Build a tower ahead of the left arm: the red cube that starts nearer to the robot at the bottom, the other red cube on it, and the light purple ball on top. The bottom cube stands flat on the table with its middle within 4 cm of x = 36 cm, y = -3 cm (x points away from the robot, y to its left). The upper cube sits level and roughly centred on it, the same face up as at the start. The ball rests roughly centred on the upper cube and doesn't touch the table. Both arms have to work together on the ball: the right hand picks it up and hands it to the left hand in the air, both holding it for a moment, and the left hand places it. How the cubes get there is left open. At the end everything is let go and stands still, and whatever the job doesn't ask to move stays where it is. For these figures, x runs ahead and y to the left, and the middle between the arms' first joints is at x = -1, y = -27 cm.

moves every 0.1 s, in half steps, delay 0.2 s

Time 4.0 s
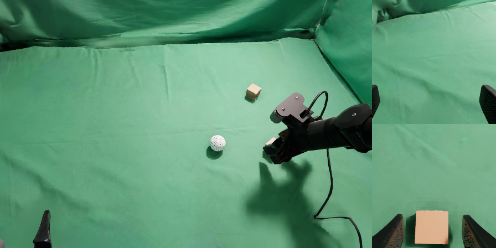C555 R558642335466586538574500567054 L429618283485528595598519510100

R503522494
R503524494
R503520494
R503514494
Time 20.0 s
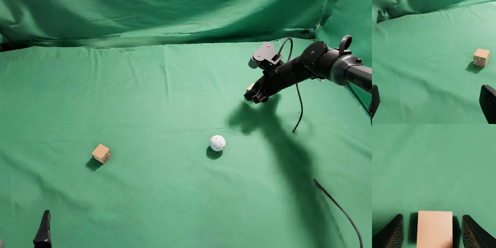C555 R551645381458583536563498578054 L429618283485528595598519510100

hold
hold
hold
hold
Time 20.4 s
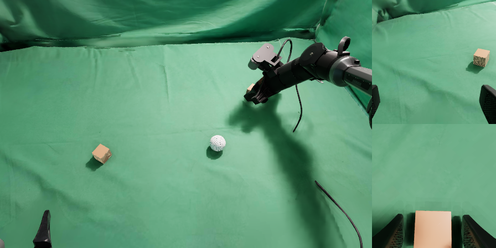C555 R552646381459584536563498577054 L429618283485528595598519510100

hold
R500500500500500500494
R500500500500500502494
R500500500500500502488
R500500500498500500488
R500500498498500500488
R500500498498500500488
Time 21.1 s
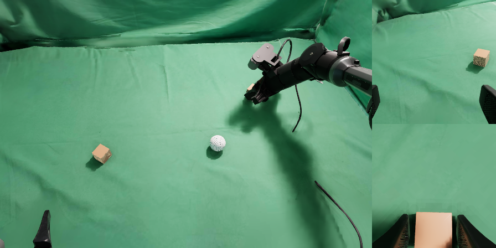C555 R551646381458583536563498577041 L429618283485528595598519510100

R500498500500498500488
R500498500500498500488
R500498500500498500488
R500498500500500500494
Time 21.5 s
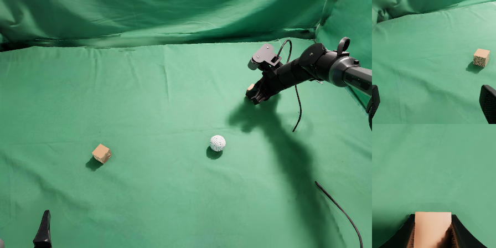C555 R551646381458583536563498577029 L429618283485528595598519510100

R500498500500500500494
R500468500500500500494
R500438498500500500504
R491414491
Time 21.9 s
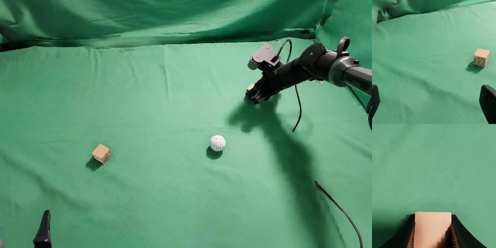C555 R551646381458583536563498578029 L429618283485528595598519510100

R481398486
R485424491
R487456493
R494482497
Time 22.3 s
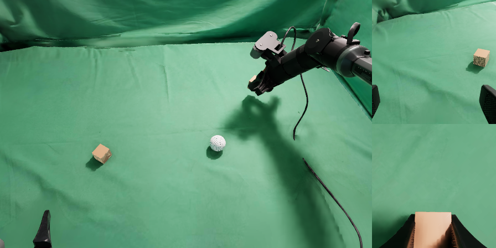C555 R550635380458584535563499577029 L429618283485528595598519510100

R498490498
R498490500
R498490500
R498490500
R500492500
R500496500
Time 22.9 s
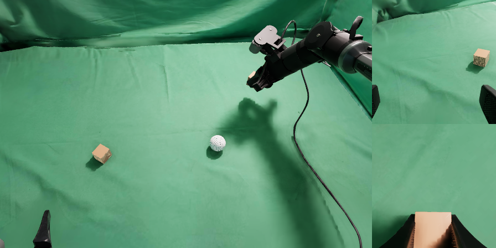C555 R549632379458584535563499577029 L429618283485528595598519510100

hold
hold
hold
R490502497
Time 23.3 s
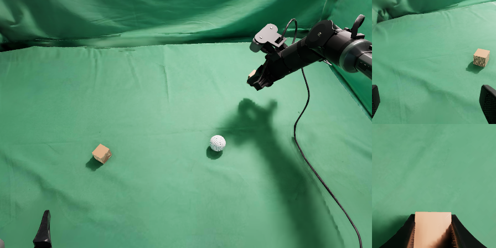C555 R549631379458583536563499577029 L429618283485528595598519510100

R467504493498498498500
R429506483496496498500
R390508472496496496500
R355508462496494496500
R330510448496494496500
R314512432498494496500
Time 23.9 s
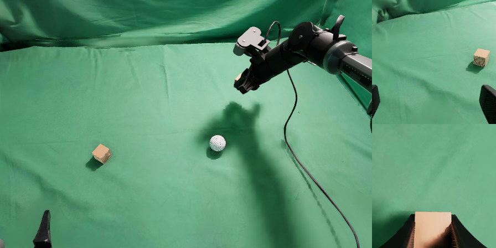C555 R537631375459585532561499579029 L429618283485528595598519510100

R303514415500494498500
R301512399502494498500
R304508383502494502500
R317504374504494504500
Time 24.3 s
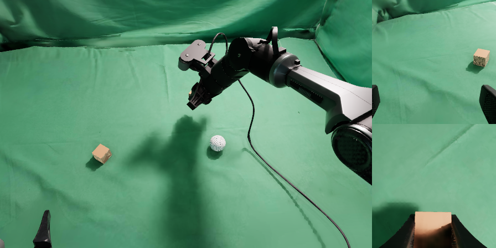C555 R505632362459587529556499583029 L429618283485528595598519510100

R333502372503494506500
R355502378505496509500
R380502390505496509500
R410502413503498508500
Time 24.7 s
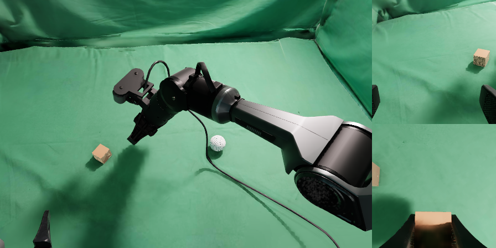C555 R474632338456586527551499586029 L429618283485528595598519510100

R443502448503500506500
R470502481
R488504503
R493506511
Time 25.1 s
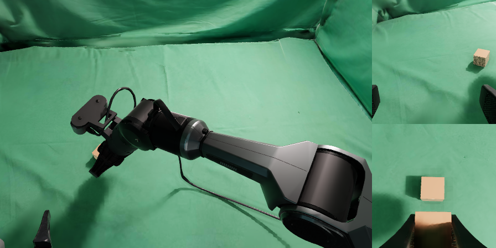C555 R461631323453584527549500587029 L429618283485528595598519510100

R495506510
R495506510
R495506510
R495506508
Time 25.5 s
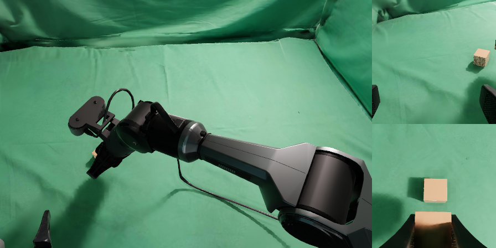C555 R460631323453584527550500587029 L429618283485528595598519510100

R497502506
R500500504
hold
hold
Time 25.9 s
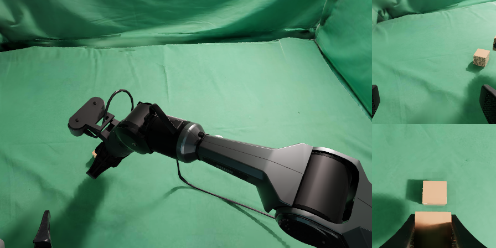C555 R459632323452583528550499587029 L429618283485528595598519510100

hold
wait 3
R483506510
R470512519
R466516521
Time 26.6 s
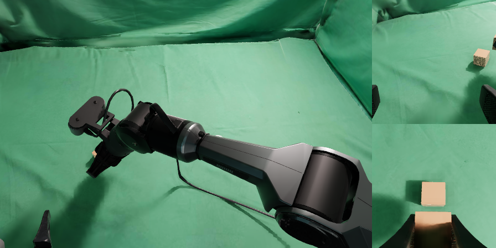C555 R459632324452583528550499587029 L429618283485528595598519510100

R474518516
R481518510
R485516507
R489516505
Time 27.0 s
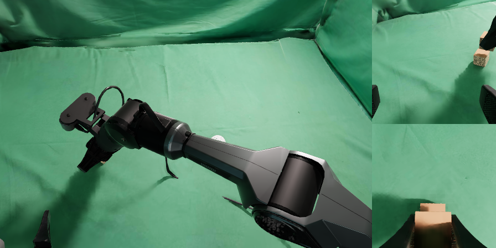C555 R453634328451582529550499587029 L429618283485528595598519510100

R492514503
R496518502
R500520498
R502516496
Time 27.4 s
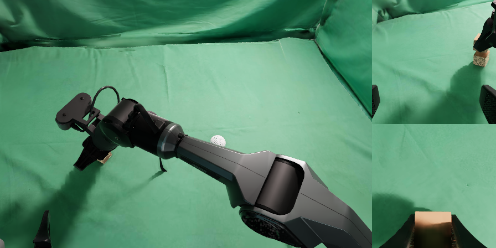C555 R450636329451582529550499587029 L429618283485528595598519510100

R502514496
R502514498
R502514496
R502512496
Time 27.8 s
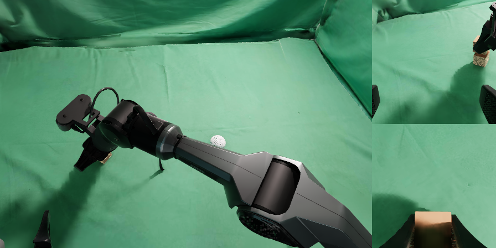C555 R450637329452583529550499587029 L429618283485528595598519510100

R502510496
R502508498
R502508496
R502508498
R502506498
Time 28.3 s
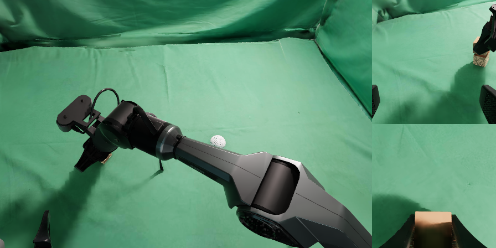C555 R450638329452583529550499587029 L429618283485528595598519510100

hold
hold
hold
hold
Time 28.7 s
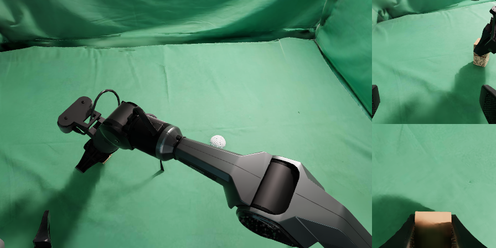C555 R451639329452583528550499587029 L429618283485528595598519510100

R500500500500500500516
R500500500500500500516
R500500500500500500511
hold
hold
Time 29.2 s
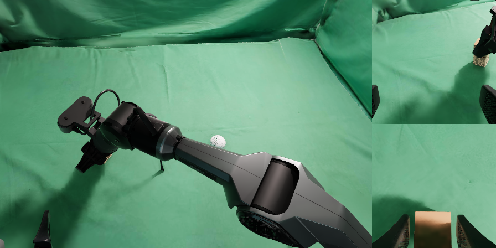C555 R451639329452583528550499587044 L429618283485528595598519510100

hold
hold
R507478495500500500532
R515458489500500500532
R530432481500500500526
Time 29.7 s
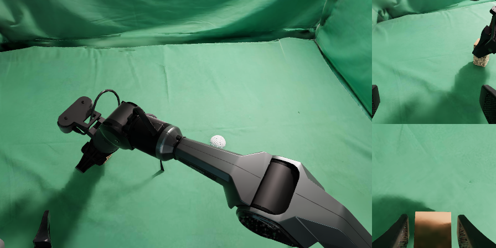C555 R451639329453583528550499587052 L429618283485528595598519510100

R543410474500500502511
R534428479500500502505
R519458490
R506484497
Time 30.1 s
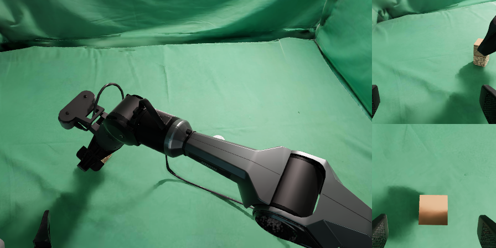C555 R455630326453583528550499587084 L429618283485528595598519510100

R504496496
R504494496
R504494498
R502494498
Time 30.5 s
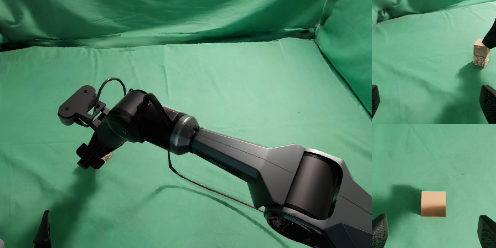C555 R456627326452583528550499587085 L429618283485528595598519510100

R502492498
R500494498
R500496500
hold
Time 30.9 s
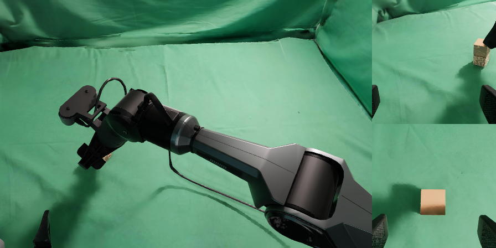C555 R457627326453583528550499587085 L429618283485528595598519510100

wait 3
R506498503
R523500512498508498500
R548502525496516496500
R577504537496526496500
R606506546495534493500
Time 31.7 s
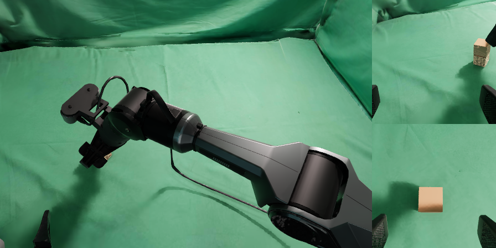C555 R459626326453584528552500586085 L429618283485528595598519510100

R626506548497538494500
R642508546497542494500
R651510536497544494500
R656514525497544494500
